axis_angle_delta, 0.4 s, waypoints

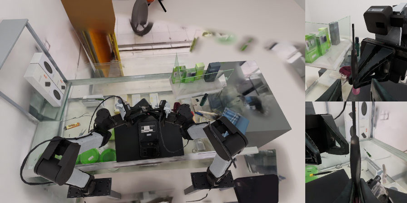R 322 -11 167, 36 93 -2, 93 -36 -1, 7. L 308 38 196, 35 -94 -2, -94 -35 2, 32. Camera -103 -3 937, 53 -3 -85, -6 -100 0

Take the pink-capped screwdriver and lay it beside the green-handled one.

right rotation: 0.28 0.96 0.01 0.1; gripper: 0.0
left position: 0.0 0.1 0.6; rotation: -0.26 -0.89 0.37 1.0; gripper: 3.4
